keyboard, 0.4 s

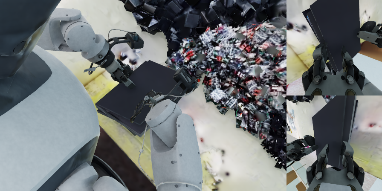R 45 848 379, -7 78 62, 66 50 -56, 38. L -46 852 446, 53 83 -17, 41 -43 -81, 41. Camera 987, 0 91 42, 100 0 0

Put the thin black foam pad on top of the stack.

R> d20 r11 s19 x2 L> a20 r11 w17 x2
